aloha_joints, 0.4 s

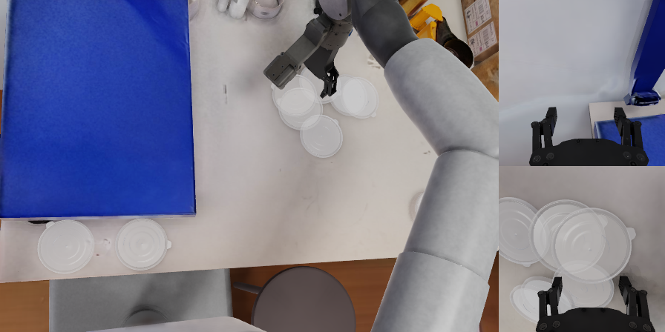R joints 90 31 -122 -48 11 -23 73, 501 -347 27, -13 -11 -99, 79 59 -17, 72. L joints -10 9 -4 -116 -8 52 -8, 570 237 238, 95 -12 -28, -12 -99 0, 72. Camera 141 -2 840, 22 -23 -95, -9 -97 22
[-0.181, 0.156, -0.067, -2.032, -0.139, 0.914, -0.146, 1.00, 1.566, 0.537, -2.124, -0.834, 0.191, -0.394, 1.271, 1.00]

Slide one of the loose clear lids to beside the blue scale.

[-0.181, 0.156, -0.067, -2.032, -0.139, 0.914, -0.146, 1.00, 1.621, 0.573, -2.186, -1.016, 0.217, -0.276, 1.228, 1.00]
